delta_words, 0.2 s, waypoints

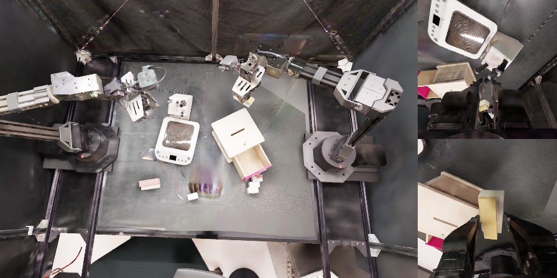R 136 848 413, -5 99 -15, 59 15 79, 38. L -178 758 347, 48 86 16, -30 -1 95, 8. Camera 996, 0 96 28, 100 0 0

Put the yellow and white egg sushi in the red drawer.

R right 6 up 23 near 43 tipaway 2 cw 5 close 18 L close 1
